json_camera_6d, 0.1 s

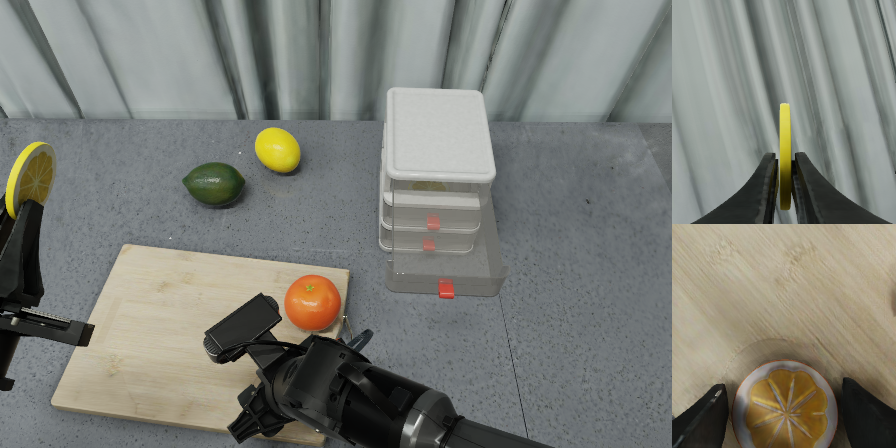R -62 185 644, -25 27 93, 74 -56 36, 55. L -222 -7 396, 24 -94 25, 96 27 8, 5. Camera 653, 0 -62 -78
{"right": {"position": [-0.062, 0.185, 0.644], "rotation": [-0.618, -0.784, 0.057, 0.744, -0.560, 0.364], "gripper": 0.055}, "left": {"position": [-0.222, -0.007, 0.396], "rotation": [0.142, -0.217, -0.966, 0.960, 0.268, 0.081], "gripper": 0.005}}

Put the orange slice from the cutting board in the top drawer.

{"right": {"position": [-0.053, 0.137, 0.585], "rotation": [-0.547, -0.837, 0.008, 0.788, -0.512, 0.341], "gripper": 0.050}, "left": {"position": [-0.222, -0.007, 0.396], "rotation": [0.141, -0.217, -0.966, 0.960, 0.268, 0.080], "gripper": 0.001}}
